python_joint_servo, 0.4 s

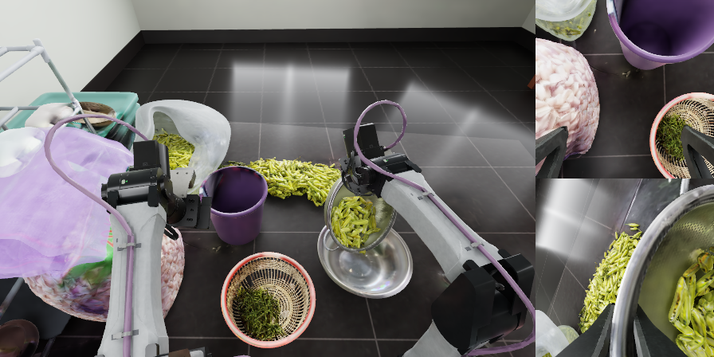R joints 18 95 94 -45 21 78, 446 -152 291, 72 -15 -67, -66 -42 -62, 13. L joints 12 75 91 -79 7 11, 279 270 306, 47 -2 -88, -1 -100 2, 90. Camera -104 69 820, 70 2 -71, 2 -100 -1
right.servo_j([0.306, 1.661, 1.635, -0.786, 0.373, 1.360])
right.gripper.move(0.013)
left.servo_j([0.217, 1.310, 1.589, -1.378, 0.120, 0.190])
left.gripper.move(0.090)

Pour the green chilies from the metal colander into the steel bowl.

right.servo_j([0.253, 1.330, 1.212, -0.245, 0.197, 1.478])
right.gripper.move(0.000)
